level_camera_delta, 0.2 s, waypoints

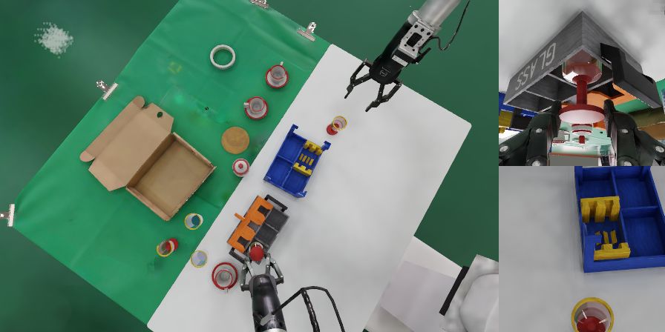R 333 726 311, -28 87 -41, -82 0 57, 68. L 26 790 -145, -11 77 62, -98 0 -18, 41. Camera 886, 0 99 15, 100 0 0

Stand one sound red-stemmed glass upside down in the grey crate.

R499501500500500500501 L500505500500500500486
